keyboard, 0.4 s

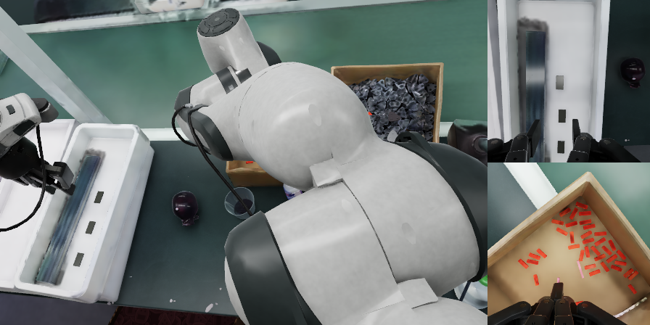R -152 803 509, 1 100 2, 69 -2 72, 1. L -528 647 355, 0 100 0, 98 0 -18, 40. Camera 866, -22 85 48, 97 25 0

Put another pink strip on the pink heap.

R> d2 r20 s2 x1 L> x1
